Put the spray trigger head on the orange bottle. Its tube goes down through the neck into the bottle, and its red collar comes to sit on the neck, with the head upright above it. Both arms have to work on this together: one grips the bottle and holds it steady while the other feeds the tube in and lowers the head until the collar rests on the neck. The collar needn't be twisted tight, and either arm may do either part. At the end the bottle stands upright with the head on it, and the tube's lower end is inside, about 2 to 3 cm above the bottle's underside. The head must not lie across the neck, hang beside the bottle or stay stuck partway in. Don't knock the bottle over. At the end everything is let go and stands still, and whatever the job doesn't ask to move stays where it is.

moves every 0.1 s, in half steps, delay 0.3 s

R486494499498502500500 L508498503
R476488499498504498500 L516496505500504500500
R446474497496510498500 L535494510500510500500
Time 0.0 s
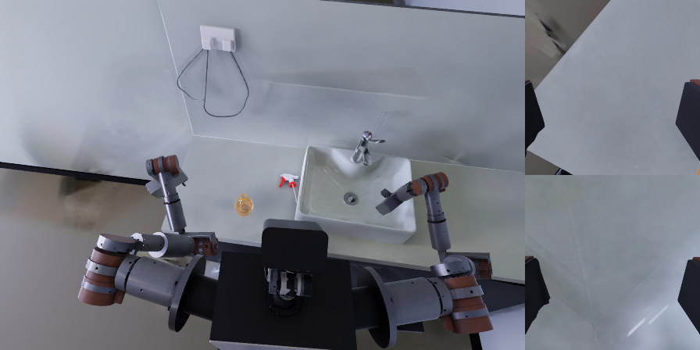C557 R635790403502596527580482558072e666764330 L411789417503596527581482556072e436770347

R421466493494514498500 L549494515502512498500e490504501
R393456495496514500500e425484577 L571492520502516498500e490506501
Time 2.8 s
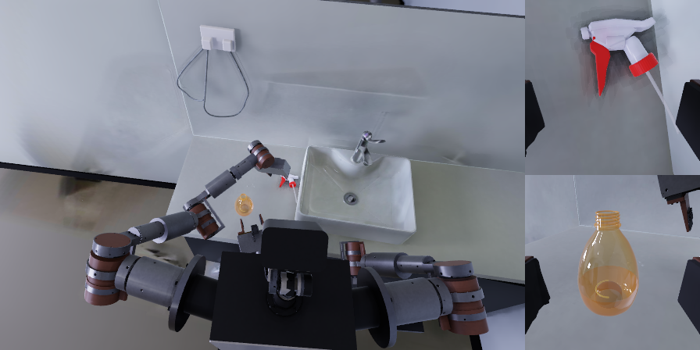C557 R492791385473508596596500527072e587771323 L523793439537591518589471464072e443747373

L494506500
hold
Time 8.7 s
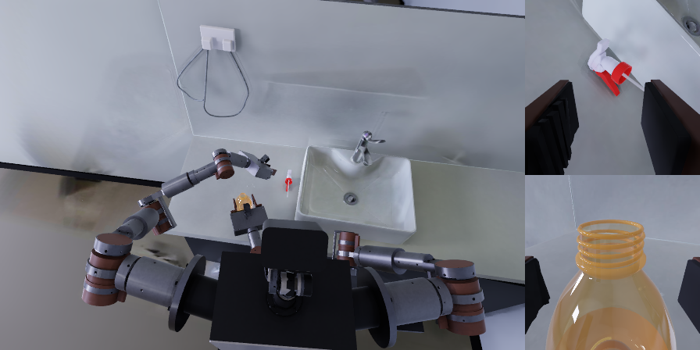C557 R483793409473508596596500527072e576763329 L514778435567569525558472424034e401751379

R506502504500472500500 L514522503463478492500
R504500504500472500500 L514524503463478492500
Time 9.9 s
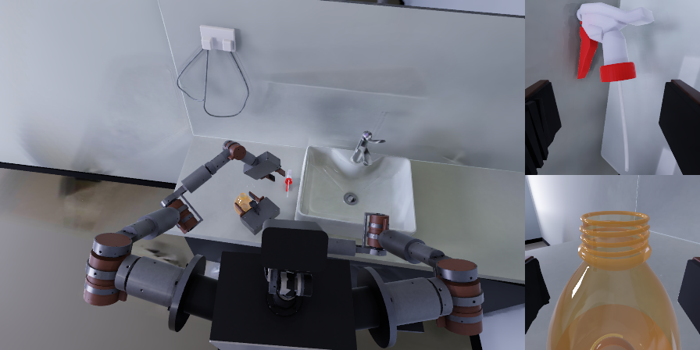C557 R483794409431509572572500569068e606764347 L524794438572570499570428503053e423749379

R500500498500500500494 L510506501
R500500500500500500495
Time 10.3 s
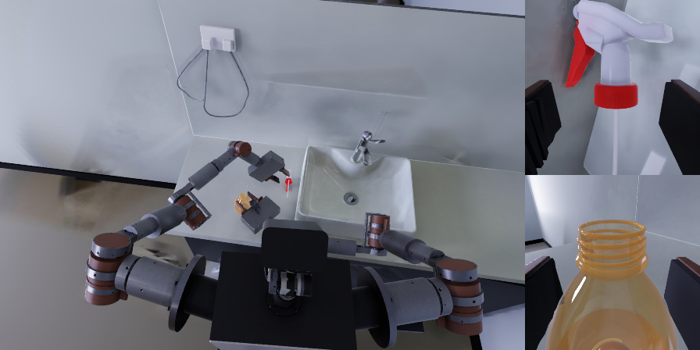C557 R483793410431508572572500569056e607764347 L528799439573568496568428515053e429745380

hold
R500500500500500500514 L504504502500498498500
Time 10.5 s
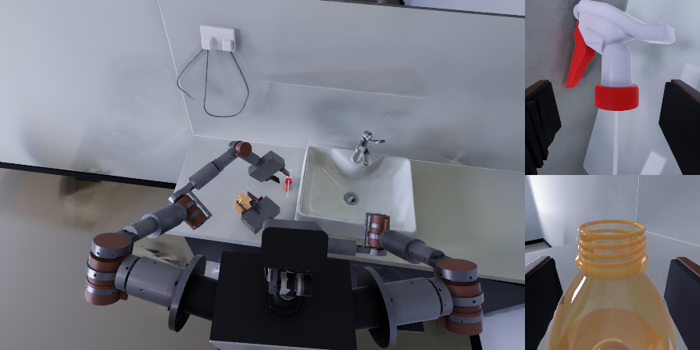C557 R483793410431508572572500569055e607764347 L528799439573568496568428515053e430745380

R500500500500500500508 L512508501
R500504500 L520516499502498496494
R500508500 L526520496502496496494
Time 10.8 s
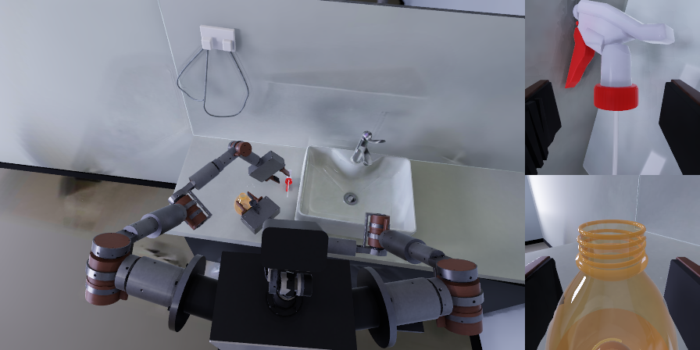C557 R483793410431508572572500569060e607764347 L529799440573568496568428515053e430745380

R500508500 L524518497
R500504500 L522518497
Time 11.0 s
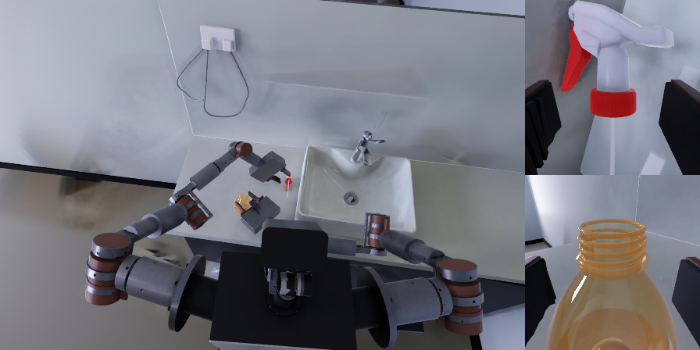C557 R483793410431508572572500569065e607764347 L530799440574568497567428515053e430745380

L516512499
L512506499
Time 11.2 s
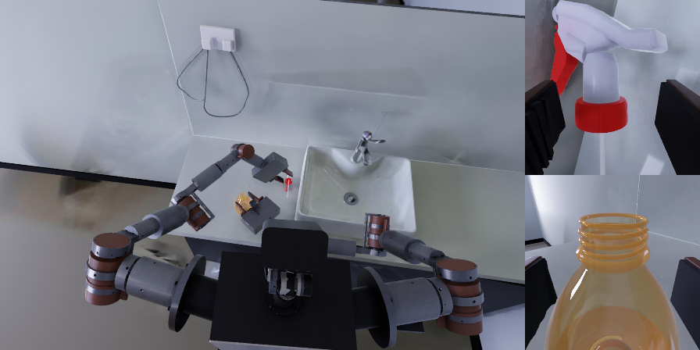C557 R483794410431508572572500569064e607764346 L533801440575566498565426515049e433745379

R500500500500500500491 L506504500500500498472e497492508
R500500500500500500491 L502502500500500498472e492494506
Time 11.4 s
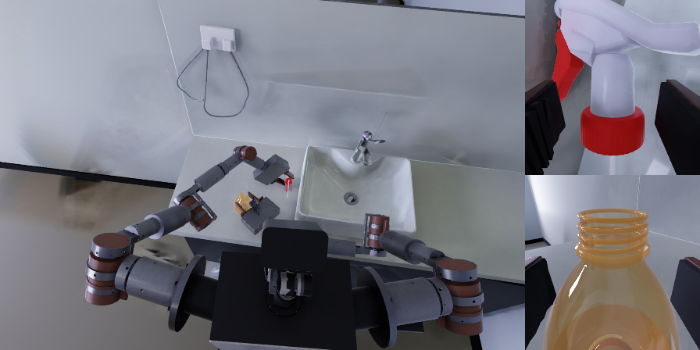C557 R483794409431508572572500569064e606765346 L535804440575566498566426516049e435745379

R500502500500500500493 L498500502500500500485
R500500500500500500494 L498500500500500500485
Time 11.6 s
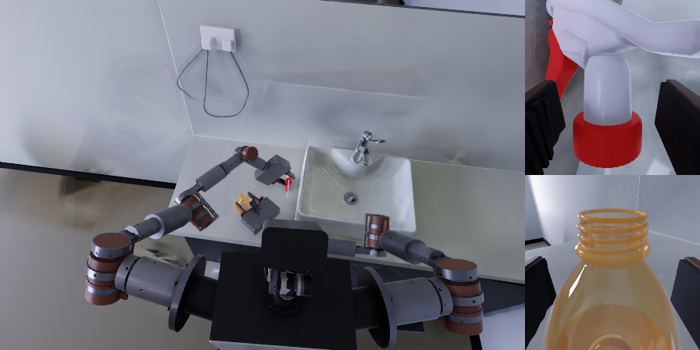C557 R483794409431508572572500569063e606765346 L537804439575566498565426516042e436744379

R500500500500500500494 L500500500500500500485
R500500500500500500504 L496496500
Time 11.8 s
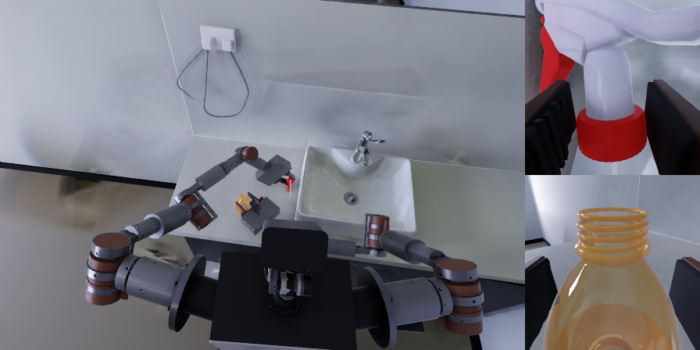C557 R483794409431508572572500569061e606765346 L537804439576565498564425516036e435743379

L492488500
L480474499
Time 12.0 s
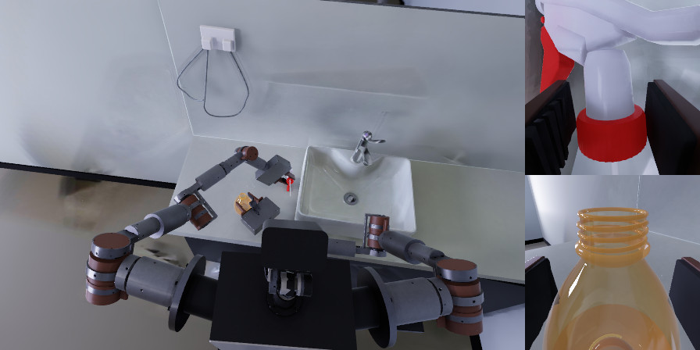C557 R483795409431508572572500569061e606765346 L537803439576565498564425516036e435743380

L472462498
L460446495508506498490
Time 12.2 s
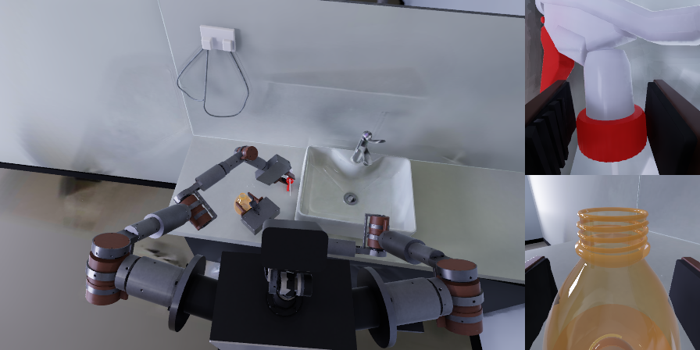C557 R483795409431508572572500569061e606765346 L537803439576565498564425517036e435743380

L451432491514512493490
L449430487521518487490
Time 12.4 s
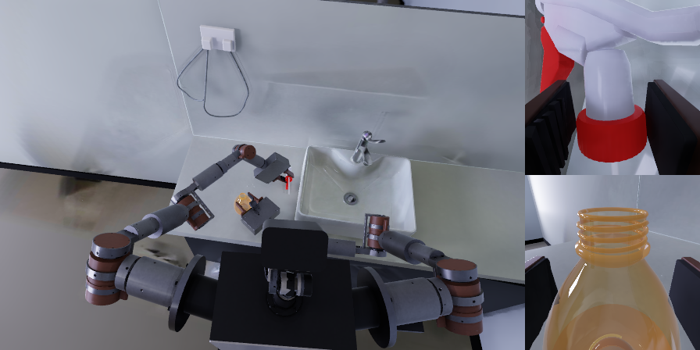C557 R483795409431508572572500569061e606765346 L534799439576565498564425516036e431745380

L451432483527524482490
L453440479531526478490
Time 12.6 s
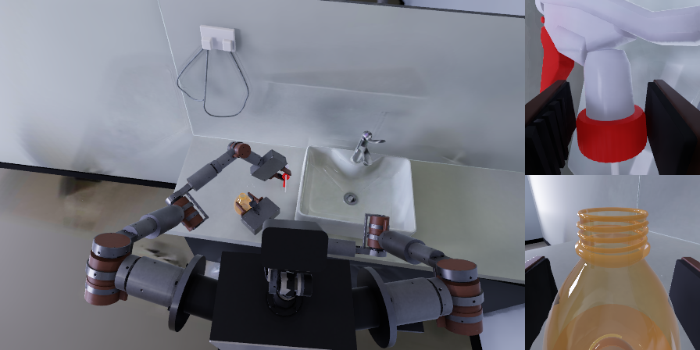C557 R483795409431508572572500569061e606765346 L530792439577564498563423511036e425747380

L455446479533528476490
L456456477532528474490
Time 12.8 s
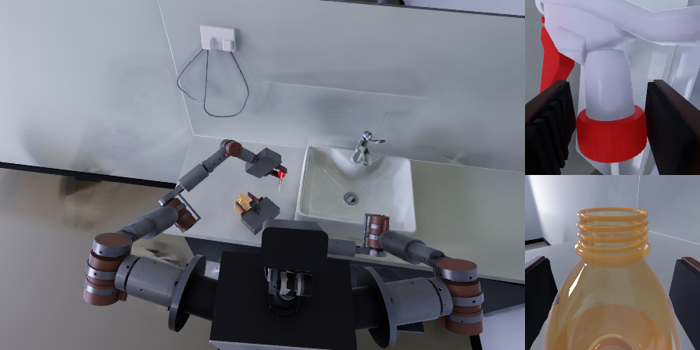C557 R483795409431508572572500569061e606765346 L525784437580560497560420499036e418750379

L461456478532526472490
L460460476530524472490
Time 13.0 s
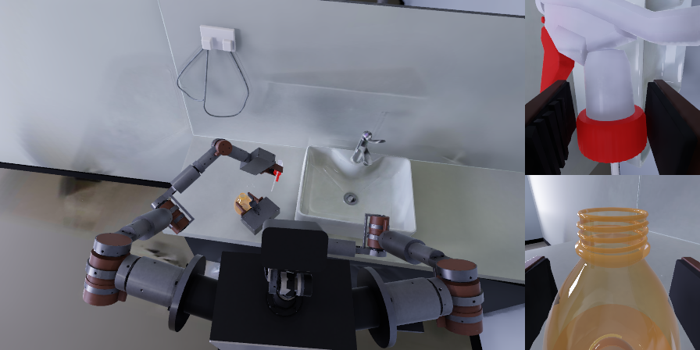C557 R483795409431508572572500569061e606765346 L522779435584554496553417486036e413752378

L460460476532524472490
L460464476532522470490
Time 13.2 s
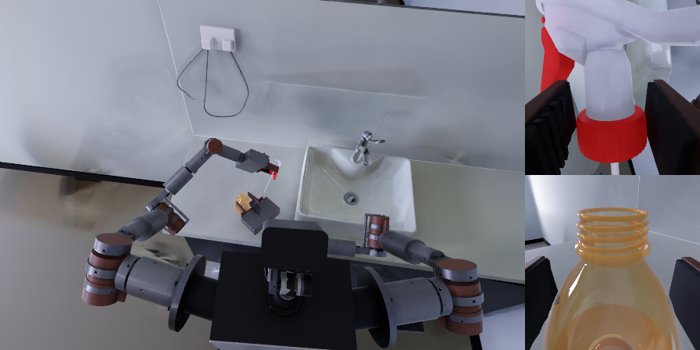C557 R483795409431508572572500569061e606765346 L516773431589544492539415466036e407754376

L462464476532518466490e492526472
L462468474532514466490e498530466
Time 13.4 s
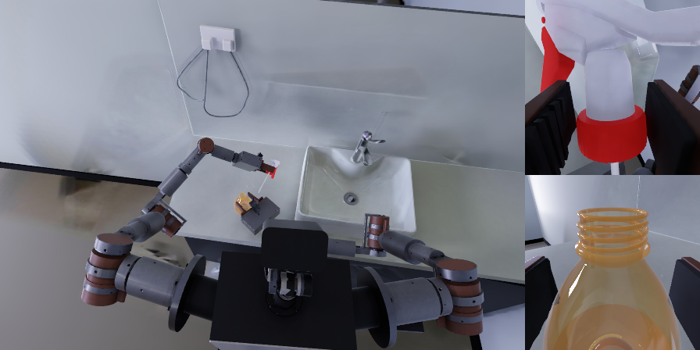C557 R483795409431508572572500569061e606765346 L512768429592536488526416453036e403756374

L462468474532512466490
L462470474534510466490
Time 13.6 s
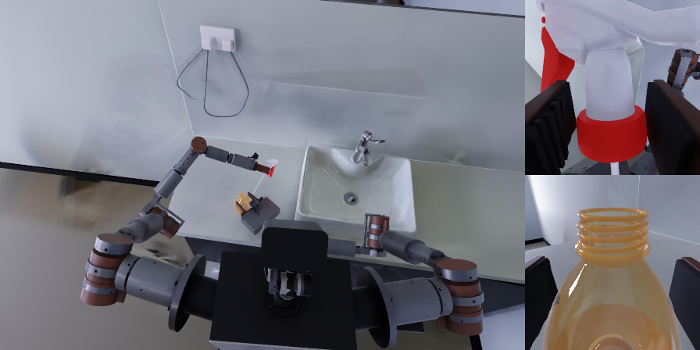C557 R483795409431508572572500569061e606765346 L508765426595527484512421440036e401758372

L462472474534508464490
L462476472534504466490
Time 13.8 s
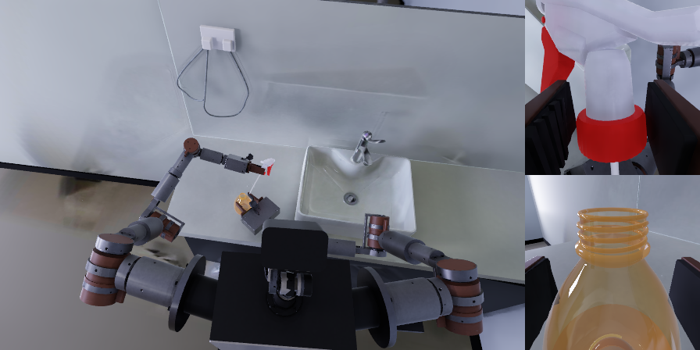C557 R483795409431508572572500569061e606765346 L504761423597517481499428430036e401761368

L464478472536500466490
L464482470538498468490
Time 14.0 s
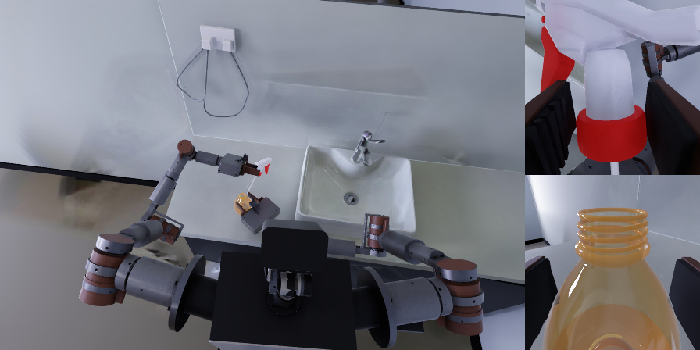C557 R483795409431508572572500569061e606765346 L500757420597506479487440421036e400764365

L464484472538494468490
L464492472536492472490e519528457
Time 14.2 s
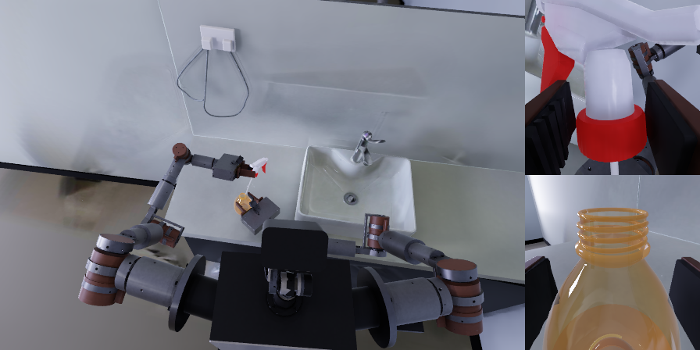C557 R483795409431508572572500569061e606765346 L497756418597499478480449416036e400766362

L466500472534492474490e521524459
L473508478527494480490
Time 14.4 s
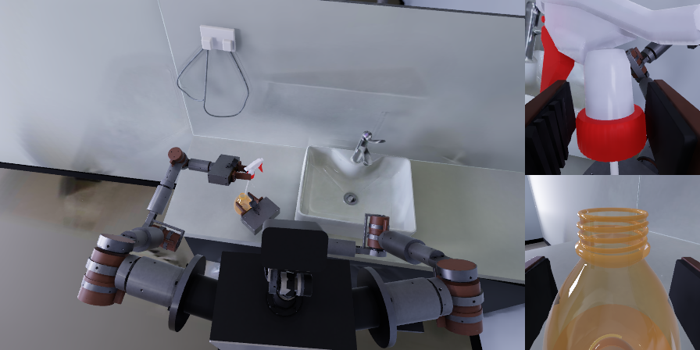C557 R483795409431508572572500569061e606765346 L492753414597488477475470408036e401769357

L477518479519496487490
L485518487512498493490
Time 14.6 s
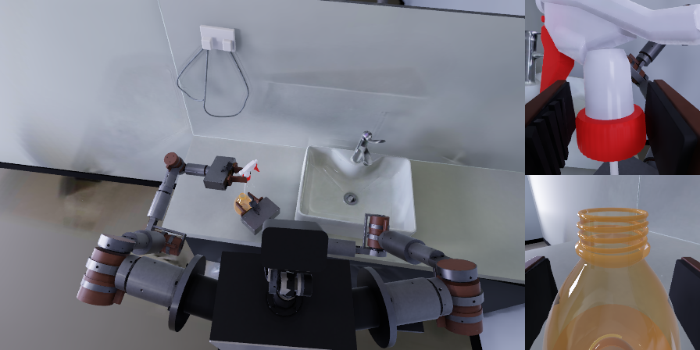C557 R483795409431508572572500569061e606765346 L488752411595481477474486404036e402772353

L492514495
L496506498
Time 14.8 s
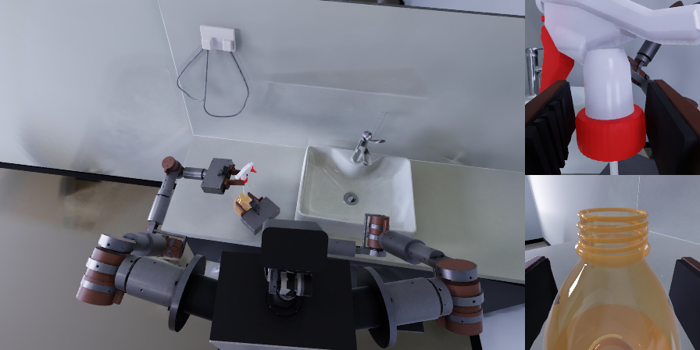C557 R483795409431508572572500569061e606765346 L486753408595477477476497403036e403774350

hold
hold
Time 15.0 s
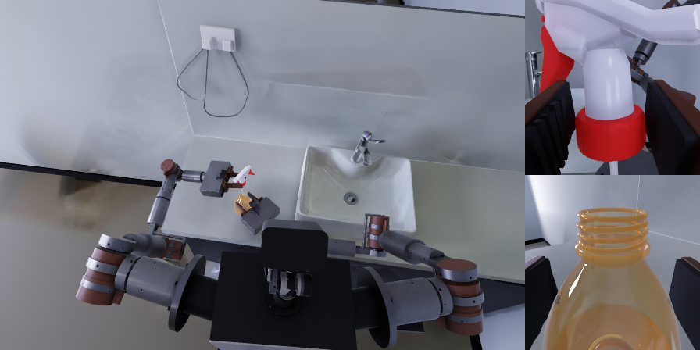C557 R483795409431508572572500569061e606765346 L484755407594476477476501403036e403774349

hold
L498502500502500500490
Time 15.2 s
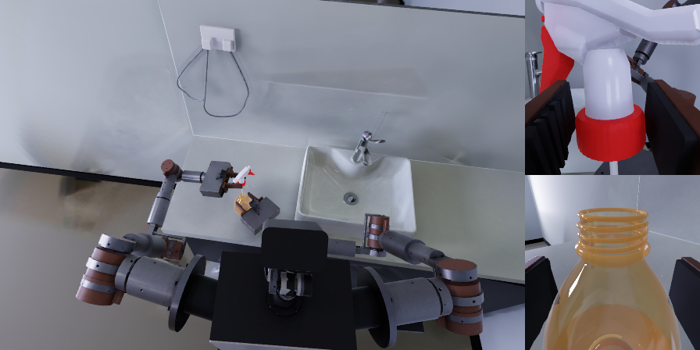C557 R483795409431508572572500569061e606765346 L484755407594476477476501403036e403774348

L498504500504502500490
L500508500508504500490
L500510502510504499490
L500520504506502500490
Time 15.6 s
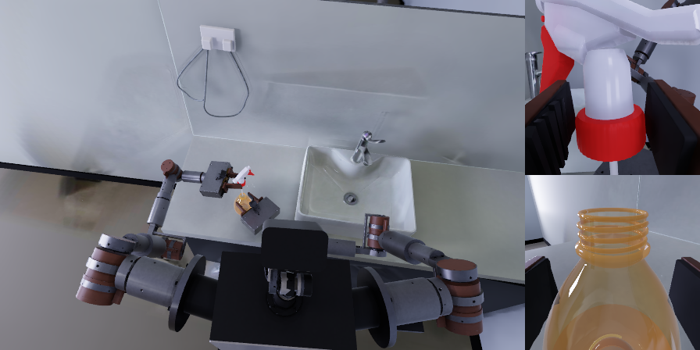C557 R483795409431508572572500569061e606765346 L484756407594476476476501403036e403774349

L500532502
L502550502
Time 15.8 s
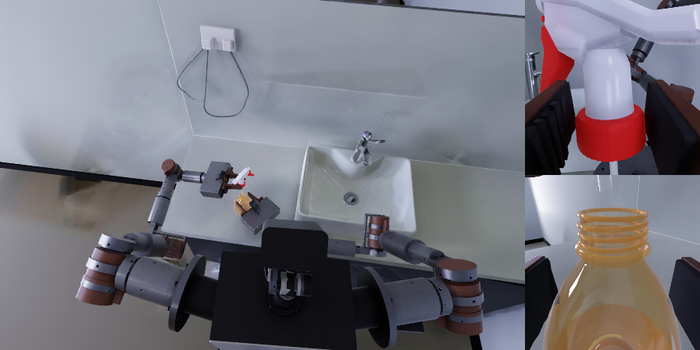C557 R483795409431508572572500569061e606765346 L484757407594476474475504403036e403774350

L504560502500500502490
L504562502
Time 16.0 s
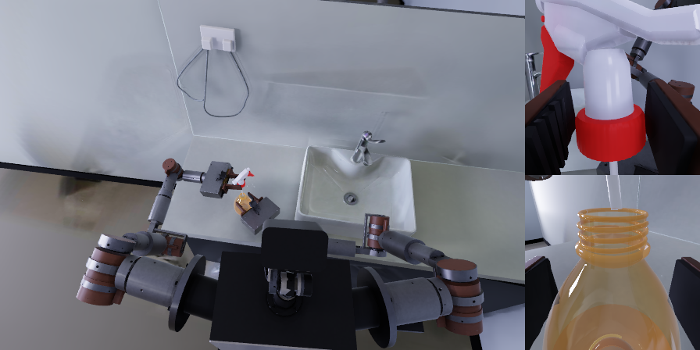C557 R483795409431508572572500569061e606765346 L484759407593476474474506404036e403773351

L502562502
L500550502
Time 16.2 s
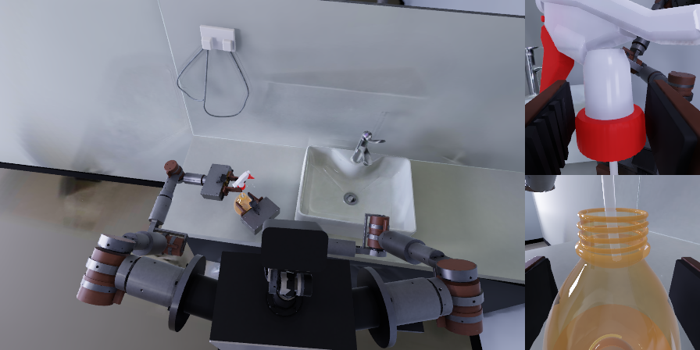C557 R483795409431508572572500569061e606765346 L484765408594476474475506404036e404772352

L500540502500500502490
L500528500e513492511
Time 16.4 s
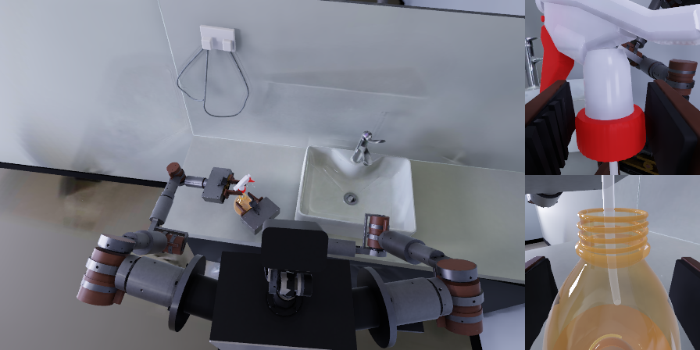C557 R483795409431508572572500569061e606765346 L484770408594477474475506403036e404772353

L500520500e513494509
L502508502
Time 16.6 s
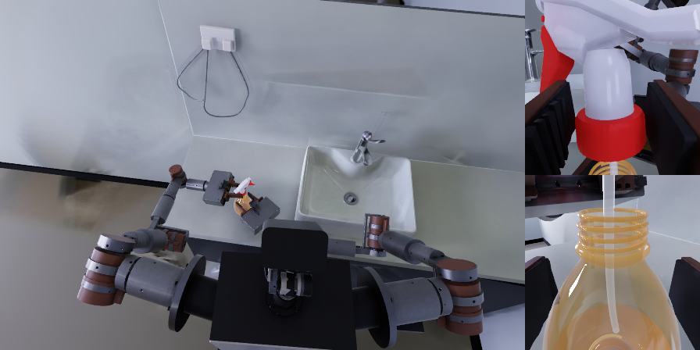C557 R483795409431508572572500569061e606765346 L484777408594477474475506403036e405771355

hold
hold
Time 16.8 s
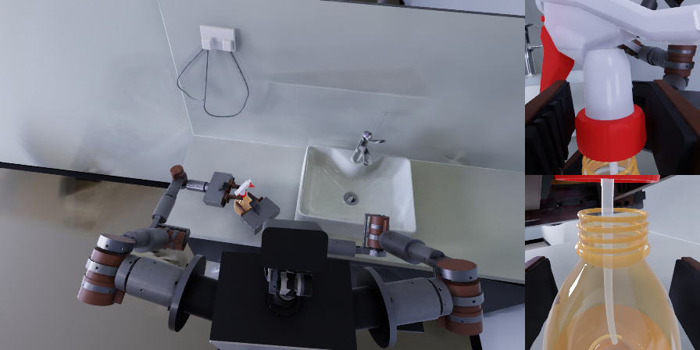C557 R483795409431508572572500569061e606765346 L484780408594478473474506404036e406770356

hold
hold
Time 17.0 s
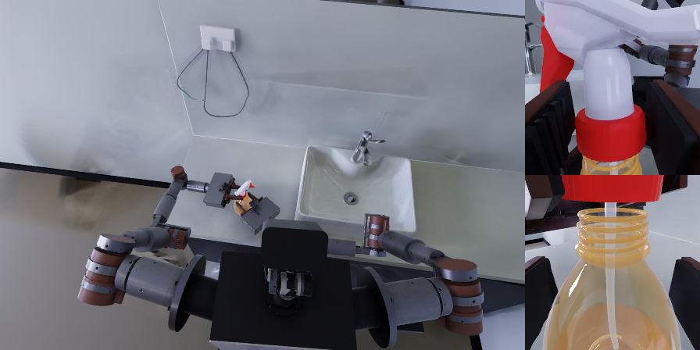C557 R483795409431508572572500569061e606765346 L484781408594478473474506404036e406770356

L498504500
L496506502
L498508502
L500508500
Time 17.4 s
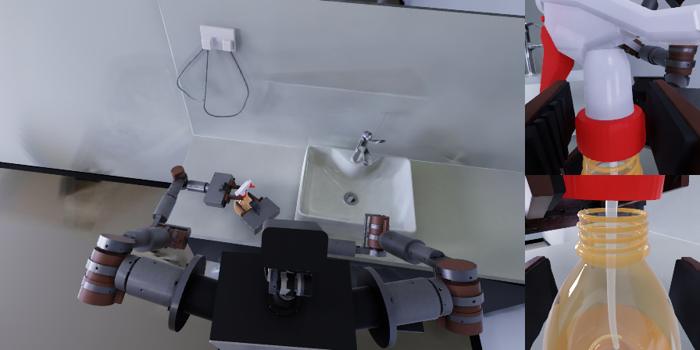C557 R483794409431508572572500569060e606765346 L485781408594478473474506404036e406770357

L500508500
L500508500
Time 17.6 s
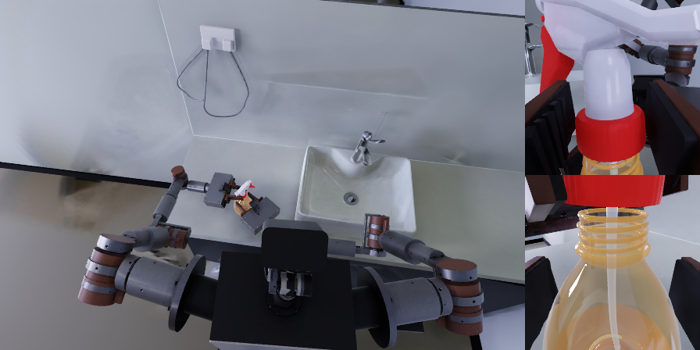C557 R483794409431508572572500569060e606765346 L485782408594478473474506404036e406769357

L500504500
hold
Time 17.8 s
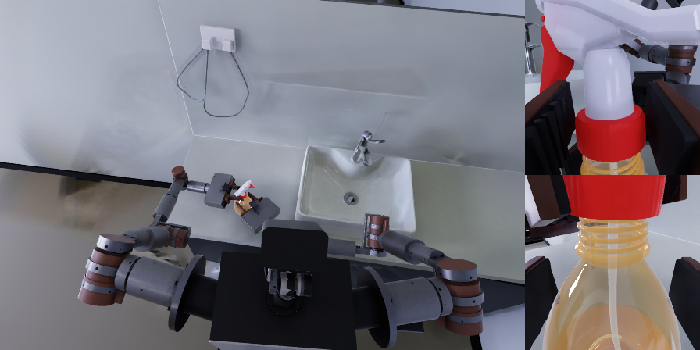C557 R483794409431508572572500569060e606765346 L485782408594478473474506404036e406769357

hold
hold
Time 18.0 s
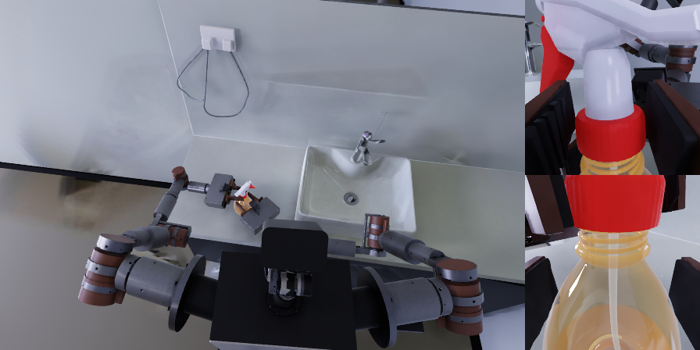C557 R483794409431508572572500569060e606765346 L485783408594478473474506404036e407769358

L500504500
L500504500
L500504500
L498506498
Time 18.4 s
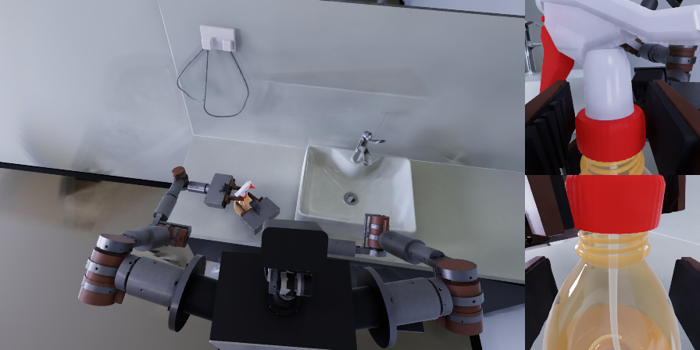C557 R483794409431508572572500569060e606765346 L485783408594478473474506404036e407769358

L498504498
L500504500
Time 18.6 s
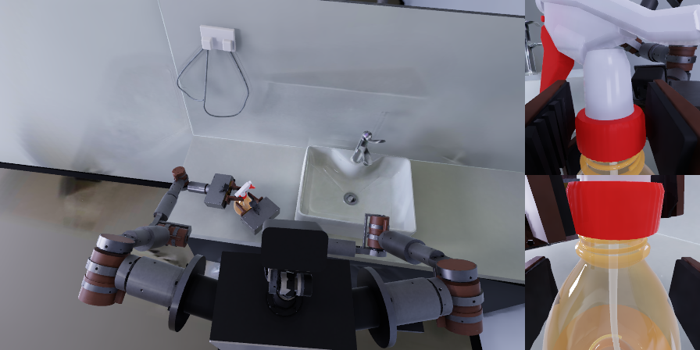C557 R483794409431508572572500569060e606765346 L485783408594478473474506404036e407769358

L500504500
L498504500
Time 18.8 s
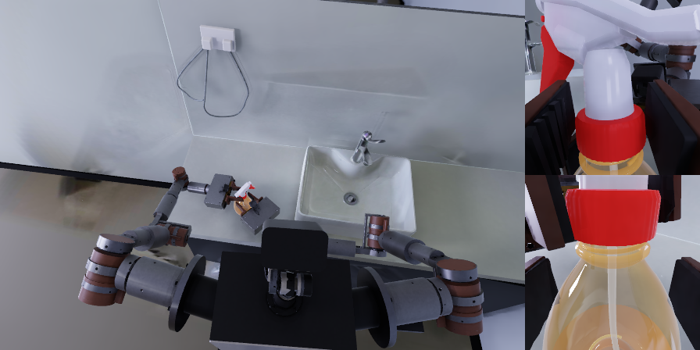C557 R483794409431508572572500569060e606765346 L484784408594478473474507404036e407768359

L498506500
hold
